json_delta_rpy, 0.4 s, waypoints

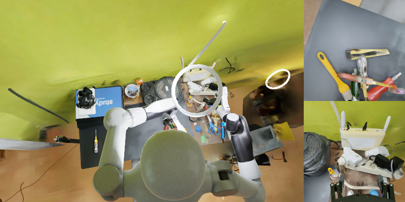R 458 -332 212, 81 14 -57, 16 -99 -2, 69. L 360 -80 23, -10 -6 -99, -48 88 0, 17. Camera 33 40 1360, 34 0 -94, -6 -100 -2

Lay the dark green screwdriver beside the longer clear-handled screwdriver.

{"right": {"position": {"x": 0.4, "y": 0.1, "z": 0.8}}, "left": {"position": {"x": 15.5, "y": 9.1, "z": 5.0}, "rotation": {"roll": 0.0, "pitch": 0.6, "yaw": -0.1}, "grip": 0.00}}
